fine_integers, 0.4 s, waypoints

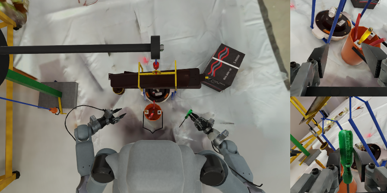R 258 -218 301, 70 70 -11, 57 -65 -50, 21. L 279 231 267, 49 -71 -51, -67 -68 30, 49. Camera 127 -7 1591, 19 7 -98, 1 -100 -6
25774,-21788,30106,-18639,-2390,-13254,2117,27865,23092,26655,21927,-6973,10383,4932

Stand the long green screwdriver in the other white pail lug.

27623,-9632,35577,-15831,-7892,-13746,0,27873,23067,26665,21926,-6969,10378,5014
